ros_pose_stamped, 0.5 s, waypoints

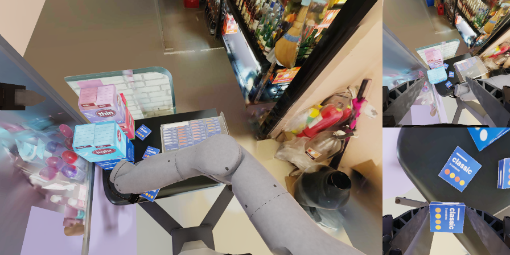R 290 186 39, 6 1 -100, 84 -54 4, 68. L 353 286 605, 53 -18 -83, -28 -96 2, 83. Camera 115 6 868, 48 -6 -88, -12 -99 0
right_pose: {position: {x: 0.2903, y: 0.1863, z: 0.0386}, orientation: {x: 0.876, y: 0.482, z: 0.027, w: 0.008}}
right_gripper: {position: 0.0676}
left_pose: {position: {x: 0.3528, y: 0.2863, z: 0.6048}, orientation: {x: 0.946, y: -0.134, z: 0.289, w: 0.052}}
left_gripper: {position: 0.0826}

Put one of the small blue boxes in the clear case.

right_pose: {position: {x: 0.2722, y: 0.0849, z: 0.0736}, orientation: {x: 0.840, y: 0.463, z: 0.283, w: -0.016}}
right_gripper: {position: 0.0655}
